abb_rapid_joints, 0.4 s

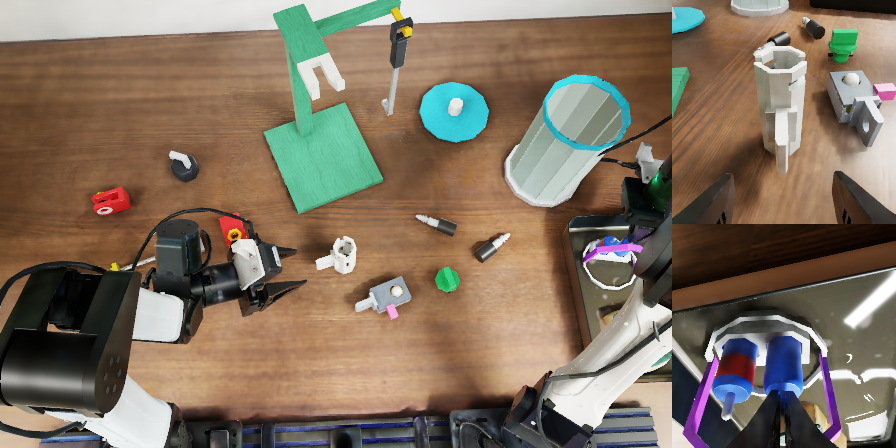R joints -35 123 95 -77 6 -20, 277 -460 72, -27 6 -96, -21 -98 0, 4. L joints -7 99 17 39 60 41, 251 70 65, 26 -90 -34, -96 -27 0, 49. Camera -1 5 890, 36 0 -93, -4 -100 -1
T_ROB_R: MoveAbsJ [-34.6,122.8,94.9,-77.4,6.2,-20.3], vmax, fine, tool0;
T_ROB_R: g_MoveTo 4.2;
T_ROB_L: MoveAbsJ [-7.2,99.2,17.3,38.5,60.4,40.9], vmax, fine, tool0;
T_ROB_L: g_MoveTo 49.4;

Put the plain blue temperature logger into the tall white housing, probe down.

T_ROB_R: MoveAbsJ [-34.7,122.5,96.4,-77.8,6.0,-20.4], vmax, fine, tool0;
T_ROB_R: g_MoveTo 0.0;
T_ROB_L: MoveAbsJ [-5.6,96.8,16.8,37.7,63.0,32.3], vmax, fine, tool0;
T_ROB_L: g_MoveTo 65.5;
